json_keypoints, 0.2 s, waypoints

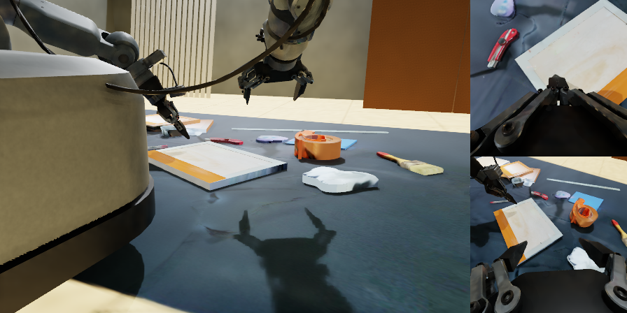R 335 -294 181, 63 38 -68, 57 -82 7, 101. L 461 8 55, 28 -50 -82, -88 -48 -1, 0. Camera -383 -567 265, 86 43 -26, 44 -90 0
{"right": {"points": [259.9, -339.6, 262.8, 300.6, -244.5, 176.9, 369.5, -344.1, 185.0]}, "left": {"points": [426.9, 68.5, 152.9, 451.7, 3.2, 54.7, 469.3, 12.8, 54.9]}}

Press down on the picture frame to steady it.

{"right": {"points": [285.1, -378.0, 246.3, 307.6, -282.1, 154.7, 391.5, -369.2, 164.6]}, "left": {"points": [469.0, 55.9, 156.6, 483.0, -7.2, 55.0, 501.7, 0.0, 55.1]}}
